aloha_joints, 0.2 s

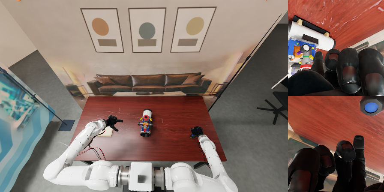R joints -112 -25 87 -83 -52 -9 -16, 415 -489 93, 4 17 -98, -99 17 -1, 47, tips -62 -126 167, -33 -178 166, -30 -151 102, -14 -149 95, -2 -130 70. L joints 100 -10 -87 -113 25 -22 -12, 412 254 246, -14 -40 -91, 94 -34 1, 73, tips -57 113 204, -34 196 198, -1 133 118, 2 131 100, 14 126 83. Camera -71 -30 1282, 63 4 -77, 4 -100 -2
[1.741, -0.174, -1.523, -1.964, 0.442, -0.376, -0.209, 0.78, -0.057, 0.113, 0.204, -0.034, 0.196, 0.198, -0.001, 0.133, 0.118, 0.002, 0.131, 0.100, 0.014, 0.126, 0.083, -1.951, -0.438, 1.527, -1.440, -0.907, -0.165, -0.277, 0.49, -0.062, -0.126, 0.167, -0.033, -0.178, 0.166, -0.030, -0.151, 0.102, -0.014, -0.149, 0.095, -0.002, -0.130, 0.070]

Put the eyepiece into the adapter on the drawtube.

[1.741, -0.174, -1.523, -1.964, 0.442, -0.376, -0.209, 0.81, -0.056, 0.113, 0.204, -0.034, 0.196, 0.198, -0.001, 0.133, 0.118, 0.002, 0.131, 0.100, 0.014, 0.126, 0.083, -1.919, -0.454, 1.506, -1.405, -0.915, -0.173, -0.283, 0.50, -0.062, -0.126, 0.167, -0.033, -0.178, 0.166, -0.030, -0.151, 0.102, -0.014, -0.149, 0.095, -0.003, -0.130, 0.070]
